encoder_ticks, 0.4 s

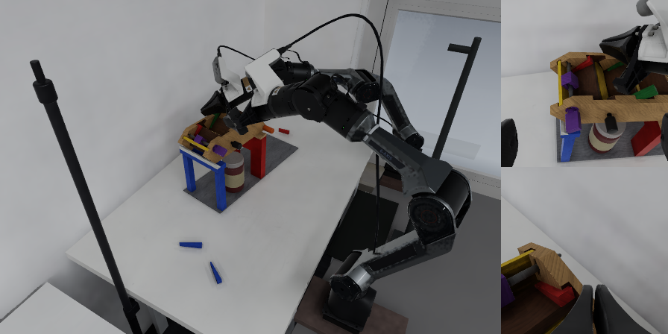R joints 40 128 -133 -13 40 -3, 505 92 274, 74 43 -51, 61 -75 26, 0. L joints -12 64 -76 -12 47 -1, 323 199 381, 81 -29 -52, -24 -96 16, 88. Camera -27 787 775, 38 -68 -63, -87 -49 0
2506,3504,535,1904,2509,2018,0,1914,2777,1181,1911,2588,2040,88

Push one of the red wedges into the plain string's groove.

2481,3488,577,2049,2460,2050,0,1914,2777,1181,1911,2588,2040,88
